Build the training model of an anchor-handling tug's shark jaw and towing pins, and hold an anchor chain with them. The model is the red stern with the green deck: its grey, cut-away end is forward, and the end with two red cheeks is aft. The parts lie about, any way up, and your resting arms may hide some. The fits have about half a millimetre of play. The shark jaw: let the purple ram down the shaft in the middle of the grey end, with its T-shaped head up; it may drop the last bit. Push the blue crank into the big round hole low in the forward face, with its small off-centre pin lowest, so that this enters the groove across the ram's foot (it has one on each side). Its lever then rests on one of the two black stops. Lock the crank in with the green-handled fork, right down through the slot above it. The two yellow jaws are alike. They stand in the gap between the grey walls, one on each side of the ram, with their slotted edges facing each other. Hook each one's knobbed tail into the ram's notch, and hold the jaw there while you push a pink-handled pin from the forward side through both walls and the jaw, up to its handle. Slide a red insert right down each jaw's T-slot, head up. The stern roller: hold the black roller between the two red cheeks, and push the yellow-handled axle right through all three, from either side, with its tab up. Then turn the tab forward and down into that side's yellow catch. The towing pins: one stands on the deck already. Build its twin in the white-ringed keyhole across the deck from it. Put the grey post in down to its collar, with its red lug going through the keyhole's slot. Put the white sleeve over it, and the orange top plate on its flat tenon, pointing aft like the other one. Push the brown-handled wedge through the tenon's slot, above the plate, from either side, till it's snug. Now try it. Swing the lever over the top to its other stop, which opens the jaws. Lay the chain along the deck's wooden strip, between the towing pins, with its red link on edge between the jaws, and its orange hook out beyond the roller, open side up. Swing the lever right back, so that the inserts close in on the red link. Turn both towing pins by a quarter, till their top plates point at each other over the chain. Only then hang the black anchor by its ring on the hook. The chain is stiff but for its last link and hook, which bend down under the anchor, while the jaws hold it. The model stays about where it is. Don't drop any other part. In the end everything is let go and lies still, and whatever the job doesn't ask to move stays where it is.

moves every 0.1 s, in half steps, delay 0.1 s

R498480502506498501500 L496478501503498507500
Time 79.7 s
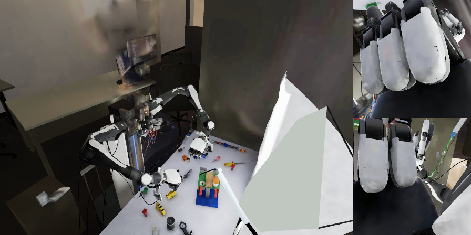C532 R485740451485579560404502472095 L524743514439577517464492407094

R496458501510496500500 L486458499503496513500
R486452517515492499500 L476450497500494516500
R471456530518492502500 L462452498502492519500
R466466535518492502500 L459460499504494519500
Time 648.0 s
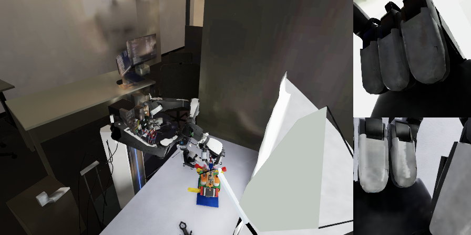C532 R534752507556519419526404495030 L547712464489577437599502486021

L502494498
L502494498
L502496498
hold
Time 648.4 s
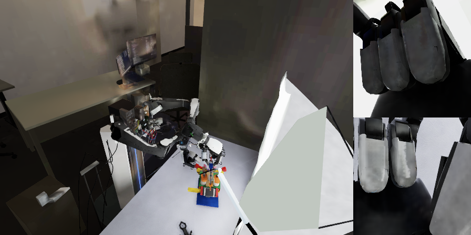C532 R534752507556519419526404495030 L547712464490577437599501485021

hold
hold
L500516500
L500534500498500498490
L498552500
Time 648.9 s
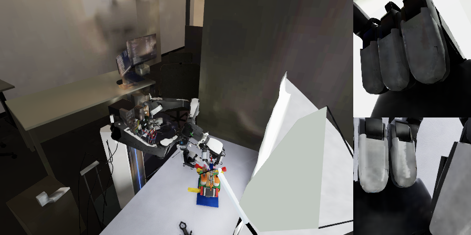C532 R534752507556519419526404495030 L548713463490576435599500486021

L496554501
L498536500
L498530500
L495534497
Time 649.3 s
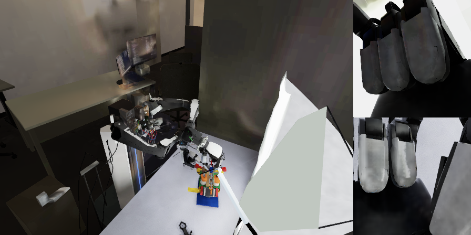C532 R534752507556519419526404495030 L548720464492576435599499486021

L492538500
L486534499
L486538499
L485542501503504505490
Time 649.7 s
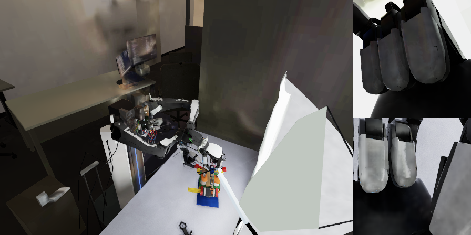C532 R534752507556519419526404495030 L549721464494575434599496487021

L484544500505504505490
L483546502505504507490
L485538503505502507490
L498516500
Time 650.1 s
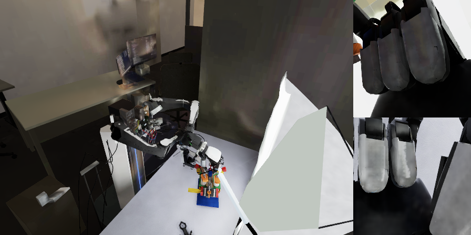C532 R534752507556519419526404495030 L547728464490576435599500485021

L500508500
L502506502
L500504502
L500504502
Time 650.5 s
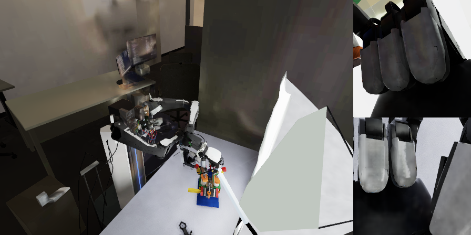C532 R534752507556519419526404495030 L547729464491576435599500485021

L500506502
L500504502
L500504500
hold
L500502500500500500522
L500500500500500500522
L500500500500500500516
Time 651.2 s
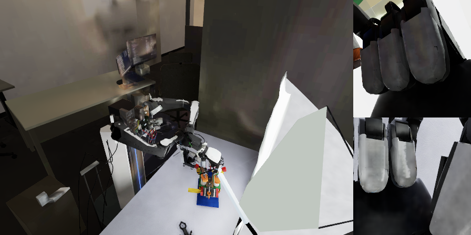C532 R534752507556519419526404495030 L547729464491576436599500485024

L498500500500500500511
L498500500500500500508
L498500500500500500506
L500500500500500500505
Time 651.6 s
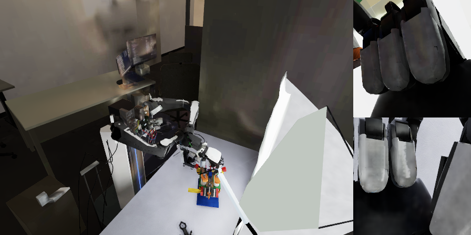C532 R534752507556519419526404495030 L547729464491576435599499485033

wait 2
L501492506
L502484511
L505472513
L507466516
L509462516
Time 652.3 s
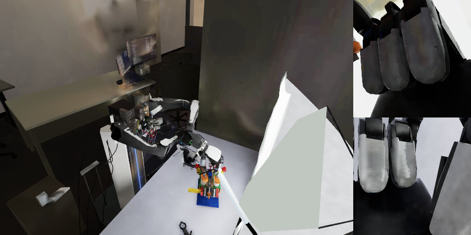C532 R534752507556519419526404495030 L547726464490576436599499485034

L506460518
L506474511
L503490507
hold
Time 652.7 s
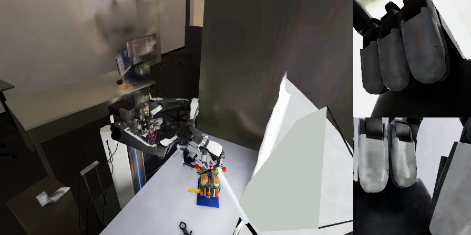C532 R534752507556519419526404495030 L549719467491575435599499485034

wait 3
R489494483 L505484513494496499496
R478490469498498500500 L509466526488494497500
R465484453499492496500 L511466552488488497500
R457482445498488491500 L513476570490484498500
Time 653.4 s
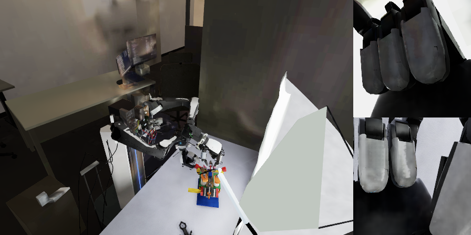C532 R531751504557518420525403496030 L549716470493573432599498487034

R454486447499488494500 L511488572494484499500
R453490445499486496500 L513508570497490493500
R453488443497484493500 L516526569498494489500
R450488440497482493500 L513540572502496490500
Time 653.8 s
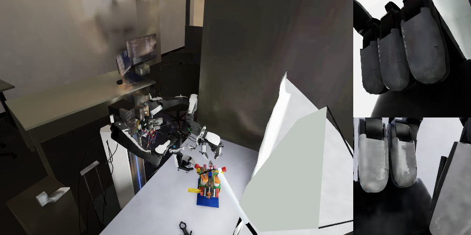C532 R523748496566514426520402499030 L550715482501569428600495496034

R451492434498484498500 L516550565501500488500
R452494428500486500500 L523556554497504485500
R457494425498488500500 L524560550500508484500
R462496422498492502500 L524564540497510485500
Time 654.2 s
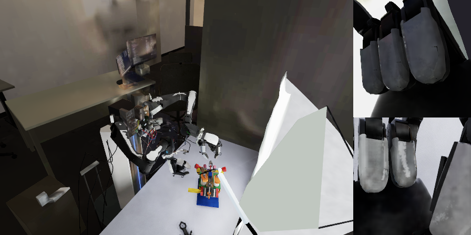C532 R515746485575512435518402502030 L553725493506567426599486495034

R465498419499494506500 L526570530495512485500
R469496419499496506500 L525576526495512485500
R472494414499502506500 L529574519495510485500
R474494412498504510500 L527574508493512484500
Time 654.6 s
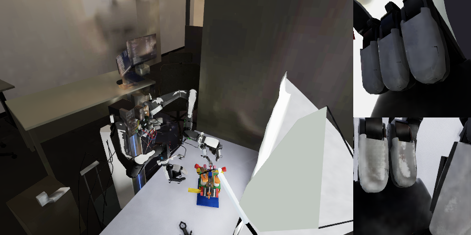C532 R509746472579514440521402505030 L558737498506561421597476490034

R480494416498504510500 L524570503491512486500
R482492414498510508500 L516560500496508489500
R484488415498512508500 L511548494497504493500
R484488415498514510500 L507538487495504495500
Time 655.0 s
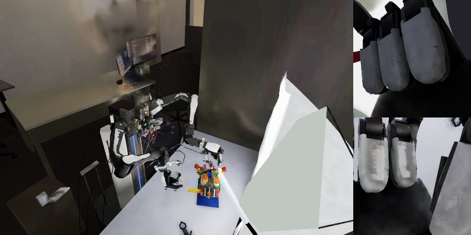C532 R505746460577519439527404505030 L562748499506556417594469486034

R482484414498516508500 L505536487
R480480414498518508500 L505534487
R479478418499518506500 L503530486
R474472423498520502500 L500524490
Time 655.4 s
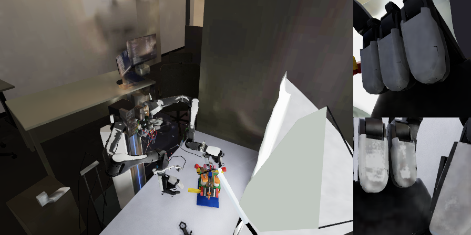C532 R501743445571524434535406503030 L564754496507554416593466485034

R467466427498520500500 L500520490
R467468437500518500500 L502516492
R461462444501518496500 L501514494
R458458448500516492500 L501514494
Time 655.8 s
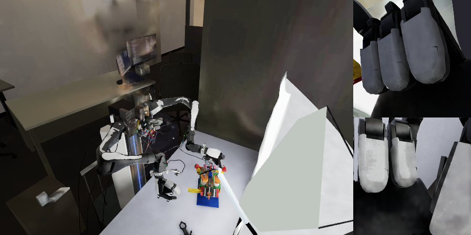C532 R496739433563524426536407500030 L564757495507554416593466486034

R457458452500514490500 L501512494
R457464454500512490500 L501508496500502500468
R460468458502510490500 L498504498500502500468
R465474464502508492500 L500504500500500500482
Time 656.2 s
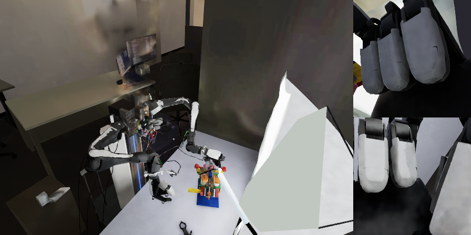C532 R488731424558521421531405497030 L565759494506554416593466485019

R472476469499508494500 L500502502500500500486
R480484479499506496500 L500502500500500500486
R487488485 L500502500500500500486
R489492485
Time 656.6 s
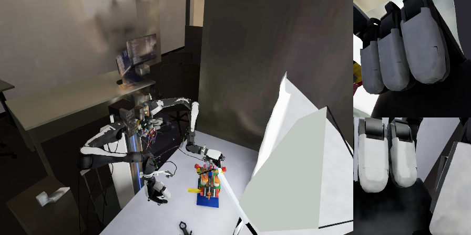C532 R483727419556519419528404496030 L565759494506554416593466485017

R491492486
R491494486
R493494486501502496500
R491494486
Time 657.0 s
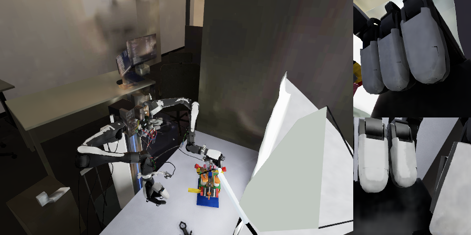C532 R482726417556519419527404496030 L565759494506553416593465485017

R493494486
R494496490
R497500495
hold
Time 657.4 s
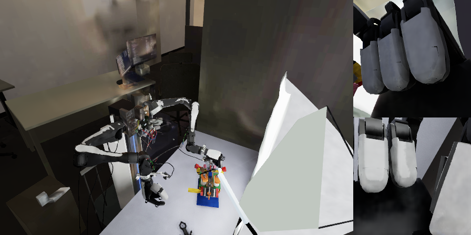C532 R481726415556518419526404496030 L565759494506553416593465485017

hold
hold
L502486500503500507490
L503470503504500511490
L500458502501500515490
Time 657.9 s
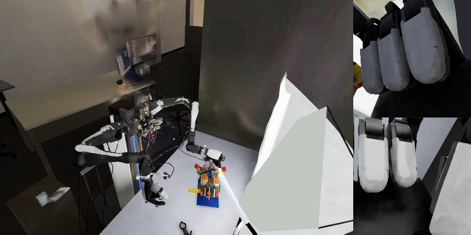C532 R481725415556518419526403496030 L565759494505555416594469485017

L498450502501500515490
L489454504501500515490
L485456503501500515490
L479460504501500515490
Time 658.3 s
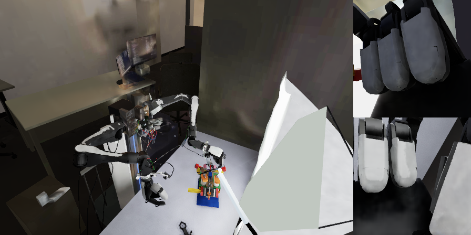C532 R481726415556518419526403496030 L564752495499557418597480485017

L472464504500500516490
L468468505500500516490
L466474507500502516490
L464480506500502516490
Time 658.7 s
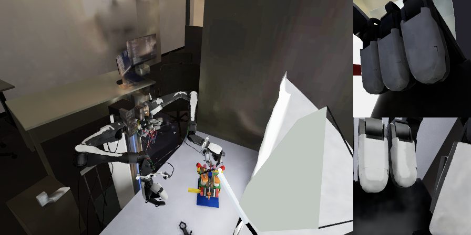C532 R481726415556518419526403496030 L560747495494557418598489485017

L461486508502500517490
L459492507503500515490
L457498507502502517490
L459506507502502517490
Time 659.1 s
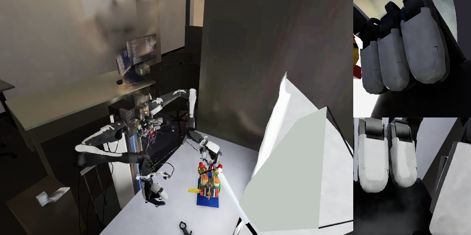C532 R481726415556518419526403496030 L552744496487557419599501485017

L459510507502500517490
L461520508504500517490
L455532511507502522490
L455542511507502524490
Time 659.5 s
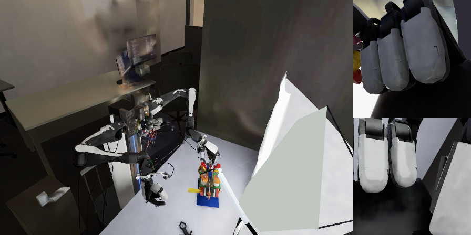C532 R481726415556518419526403496030 L549745497484556419599508486017

L448552511508502528490
L448560511510504531490
L443568510512506531490
L438570511512508531490
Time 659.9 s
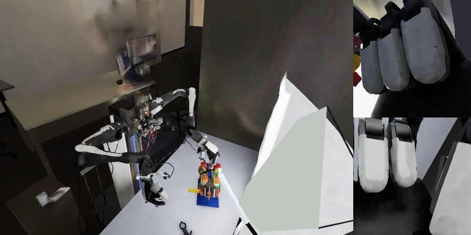C532 R481726415556518419526403496030 L549746497482553417598514488017

L438570511512508527490
L438568511512508527490
L479520493502504511500
L500506498
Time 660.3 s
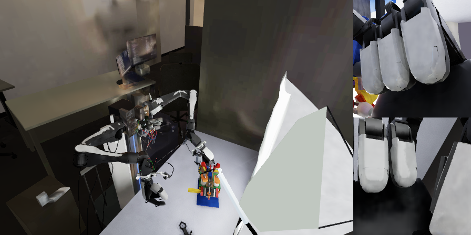C532 R481726415556518419526403496030 L539757498469554422594531485000

L500500500
L500500500
hold
hold
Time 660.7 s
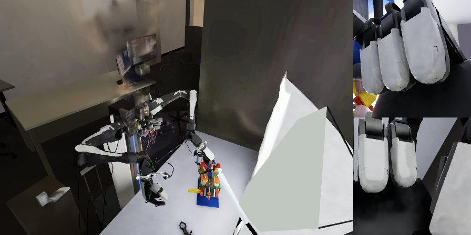C532 R481726415556518419526403496030 L540758498469554422594532485000

hold
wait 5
L506494520500496502533
L512490539501494504533
L523480552503492505527
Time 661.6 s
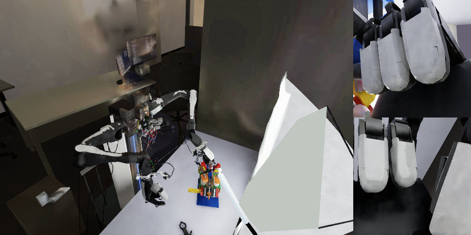C532 R481726415556518419526403496030 L540758500469554422593533486010

L530472552503490505516
L533464546501492504510
L532458540499494504507
L532448521498498498506
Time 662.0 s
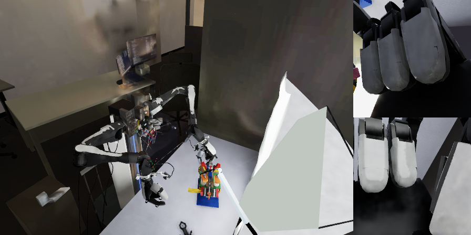C532 R481726415556518419526403496030 L545753509471554421593536491026

L531442507497502493505
L527442481496504491505
L521448468496504491500
L516456454493502492500
